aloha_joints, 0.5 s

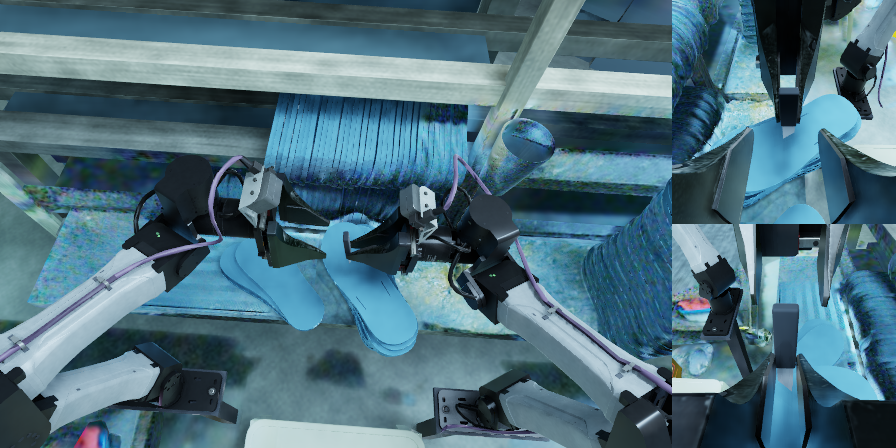R joints 29 66 38 29 -61 1, 199 -26 274, -1 100 0, 100 1 -2, 17. L joints -29 64 46 14 61 3, 202 32 305, 1 -100 -3, -100 -1 1, 53. Camera -93 1 858, 50 1 -87, 7 -100 3
[-0.502, 1.112, 0.806, 0.239, 1.062, 0.051, 0.61, 0.514, 1.157, 0.661, 0.498, -1.067, 0.019, 0.19]

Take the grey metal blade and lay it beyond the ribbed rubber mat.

[-0.526, 1.116, 0.817, 0.222, 1.028, 0.059, 0.51, 0.514, 1.149, 0.661, 0.498, -1.067, 0.019, 0.00]
